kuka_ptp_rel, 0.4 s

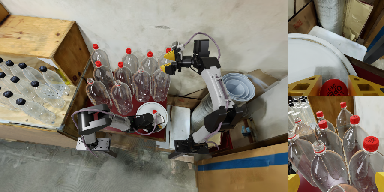R joints 8 93 98 -44 -64 -26, 362 -106 378, 21 94 -27, 95 -26 -16, 86. L joints -72 104 40 27 1 -2, 134 -105 39, 24 -76 -61, -95 -32 2, 29. Camera -145 -4 913, 49 0 -87, 2 -100 1

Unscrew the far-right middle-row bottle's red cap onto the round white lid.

R: PTP_REL {A1 -0.05, A2 0.73, A3 1.56, A4 -2.48, A5 -0.12, A6 -0.47}
R: GRIP(87.2)
L: PTP_REL {A1 -0.17, A2 0.03, A3 -0.04, A4 0.12, A5 -0.15, A6 -0.15}
L: GRIP(22.4)
